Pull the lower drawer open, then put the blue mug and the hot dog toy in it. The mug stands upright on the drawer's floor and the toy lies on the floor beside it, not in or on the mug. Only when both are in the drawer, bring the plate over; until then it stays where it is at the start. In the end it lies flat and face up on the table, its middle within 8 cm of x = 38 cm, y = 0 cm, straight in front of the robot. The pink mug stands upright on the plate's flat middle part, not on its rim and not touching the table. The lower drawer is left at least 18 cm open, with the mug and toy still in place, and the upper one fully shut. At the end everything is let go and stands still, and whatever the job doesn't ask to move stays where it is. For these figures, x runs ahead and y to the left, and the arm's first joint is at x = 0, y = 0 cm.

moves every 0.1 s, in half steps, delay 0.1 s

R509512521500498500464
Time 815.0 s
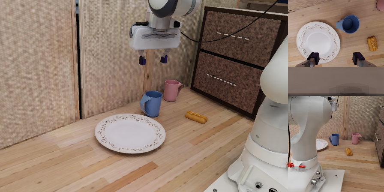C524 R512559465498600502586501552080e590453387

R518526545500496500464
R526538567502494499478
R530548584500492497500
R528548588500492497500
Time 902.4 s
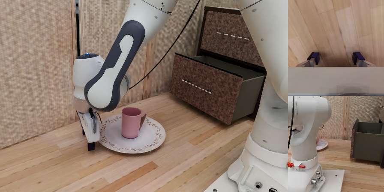C524 R459623422501600499458501591079e535483405

R493494501
R498496501
hold
hold
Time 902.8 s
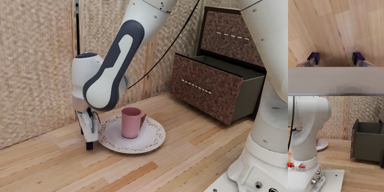C524 R457622422500600500459500591079e535483405

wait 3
R518500506
R530500512
R542500517
R551498518
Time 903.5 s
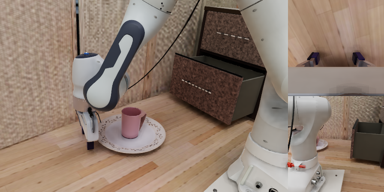C524 R458623423501600500459500591079e535483405

R558494520
R562488522
R574484528499494506500
R588482532499494506500
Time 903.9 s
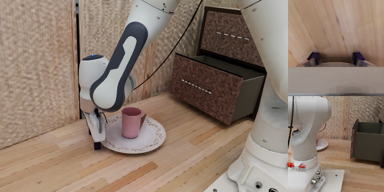C524 R464625426503600500461501592079e536483407

R601482536498494504500
R608482538498496504500
R610480537498496504500
R607480534499494506500
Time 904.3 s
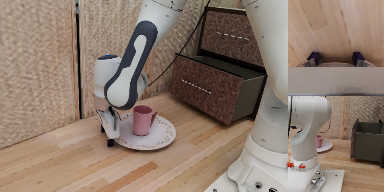C524 R476625432502600499461502592079e540480410

R580480520501494504500
R574480515501494504500
R566480511501494504500
R563480514501494504500
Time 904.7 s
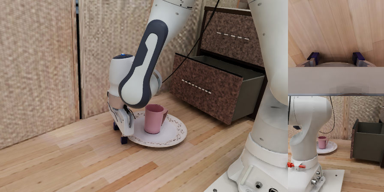C524 R486625437502600499460502592079e545477413

R554480513501496504500
R551480513501496504500
R546482512501496504500
R543482509501494504500
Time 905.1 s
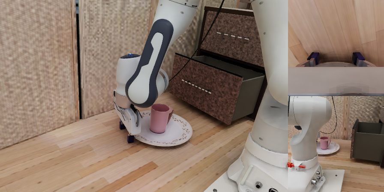C524 R492625439502600499460502592079e547475414

R540482509501494504500
R539482510501494504500
R538482508501496504500
R538482508501496504500
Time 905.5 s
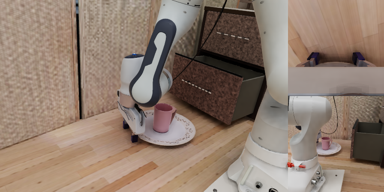C524 R495625440503600499460502592079e549475414

R533482506501496504500
R528482503501496504500
R524482501501494504500
R520482499501494504500
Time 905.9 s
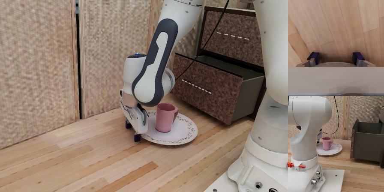C524 R497625441503600499461502592079e549474415

R518482501501494504500
R518482501501496504500
R516482500
R512486498
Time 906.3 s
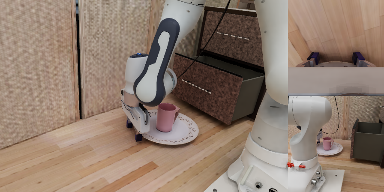C524 R499624441502600499459501591079e551474415

R505490496
R499496496
R495502497
R496506498
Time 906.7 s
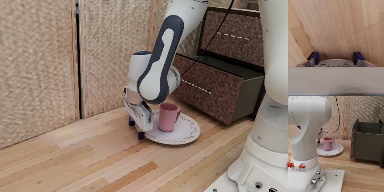C524 R501622441501600500458501591079e553472414

R494506499
R496506501
R496506501
R496506501
R496506501
R496506501
R496506501
R489478499
R482450497
R463412502
R452376508
R441352517
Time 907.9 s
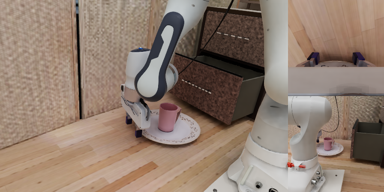C524 R497617441500600500457500590079e555470413

R438342519
R443358515
R450380512
R470422504
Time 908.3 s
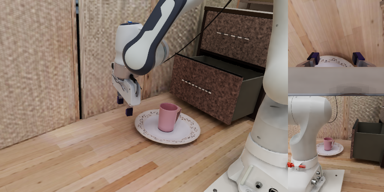C524 R487597444500600501458499591079e563463406

R486458499
R496482495494502499500
R502492493494502499500
R502492493494502499500
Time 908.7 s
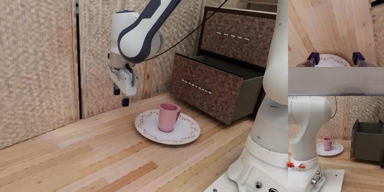C524 R484591445500600502458498591079e565461403

R502492493494502499500
R501490494
R499490498
R500490500
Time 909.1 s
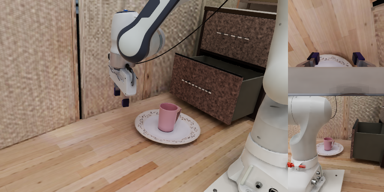C524 R484591444501600500459500591079e565461403

R501492502
R503494500
hold
hold
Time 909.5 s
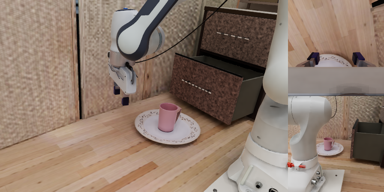C524 R484590445501600500458501591079e565461403

hold
hold
hold
hold
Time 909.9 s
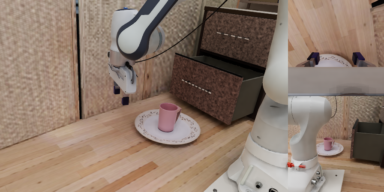C524 R484589445501600500458501591079e566461403

hold
hold
hold
hold
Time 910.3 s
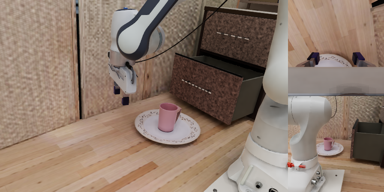C524 R484590445501600500458501591079e566461403

hold
hold
hold
hold
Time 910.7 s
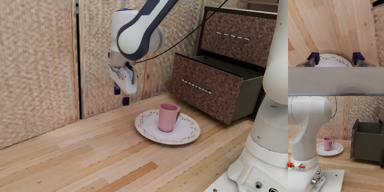C524 R484590444501600499458501591079e566461403

done
